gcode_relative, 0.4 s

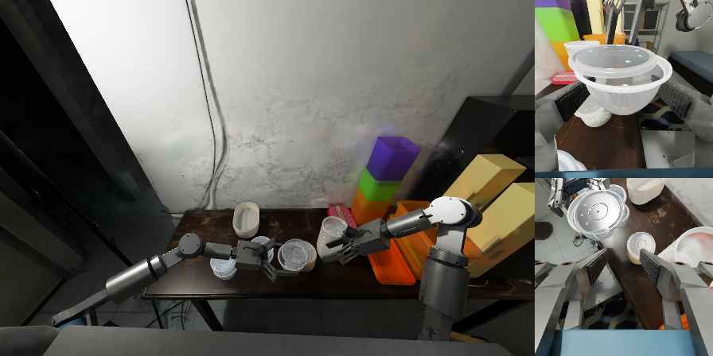R 404 -182 221, 21 53 -83, 88 -47 -8, 53. L 393 -75 180, 5 -96 -27, -100 -5 -1, 85. Base. Camera 49 -2 813, 80 5 -60, 4 -100 -2

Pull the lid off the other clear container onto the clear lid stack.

T1 G91 G1 X-12.9 Y5.0 Z4.3 A20.9 B13.4 C-17.5 S37.3
T2 G91 G1 X1.6 Y5.3 Z1.6 A0.0 B0.5 C-2.3 S74.6
